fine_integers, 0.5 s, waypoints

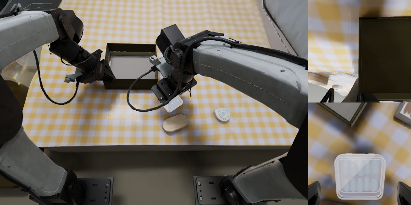R 300 -62 67, 12 11 -99, 58 -82 -2, 85. L 347 138 84, -4 -53 -84, 100 2 -6, 2. Camera 48 0 551, 41 -1 -91, -2 -100 0
29977,-6170,6657,-29199,-9244,-2262,8494,34705,13829,8424,18821,19604,-6103,191

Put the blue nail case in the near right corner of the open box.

30341,-5976,3285,-29218,-9219,-1820,8614,34694,13831,8424,18841,19591,-6126,0
